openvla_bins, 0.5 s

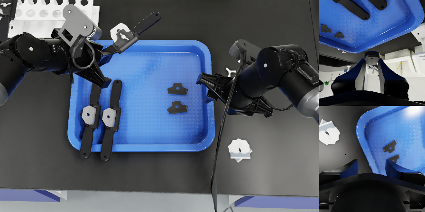R 130 -6 802, -30 29 91, -89 -43 -15, 51. L -123 -112 801, 54 -18 82, -68 -66 31, 23. Camera 846, 0 -35 -94

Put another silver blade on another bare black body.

150 157 138 130 142 88 163 82 117 130 132 111 86 0
